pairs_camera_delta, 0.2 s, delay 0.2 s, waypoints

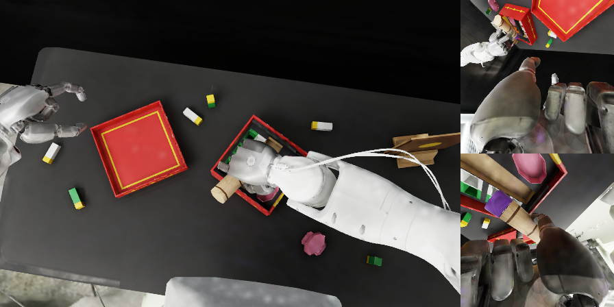R 22 50 907, -11 17 98, 70 71 -5, 36, tips -51 -72 197, -49 -120 198, -26 -77 96, -8 -80 90, 10 -87 79. L -306 -82 820, 64 8 77, -11 -98 19, 48, tips -51 68 196, -50 124 197, -25 79 99, -6 81 93, 14 87 84. Camera 1030, 0 -19 -98

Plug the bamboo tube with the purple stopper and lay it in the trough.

R: position x=+36 y=-24 z=+9 rotation rx=+8.2 ry=+8.5 rz=-7.9 grip=-36 thumb thumb_x=+0 thumb_y=+0 thumb_z=+0 index index_x=+0 index_y=+0 index_z=+0 ring ring_x=+0 ring_y=+0 ring_z=+0 | L: position x=+0 y=+0 z=+0 rotation rx=+0.1 ry=+0.0 rz=+0.0 grip=+2 thumb thumb_x=+0 thumb_y=+0 thumb_z=+0 index index_x=+0 index_y=+0 index_z=+0
